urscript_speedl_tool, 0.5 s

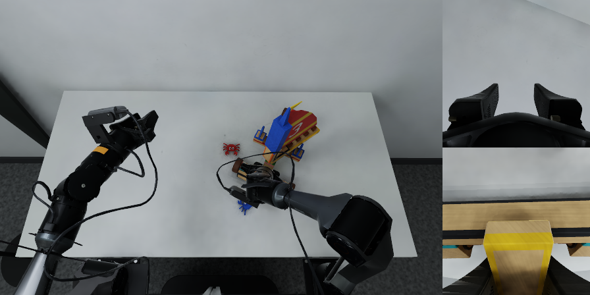R 152 839 307, 26 84 49, -89 0 46, 31. L -174 557 337, 36 32 88, -86 48 17, 47. Camera 884, 1 91 42, 100 -1 0

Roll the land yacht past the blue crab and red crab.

speedl(in_tool([-0.006, -0.066, -0.004, -0.15, 0.03, -0.24]), a=5) # right
rq_move(212) # right
speedl(in_tool([0.000, 0.000, 0.000, 0.00, 0.00, 0.00]), a=5) # left
rq_move(135) # left
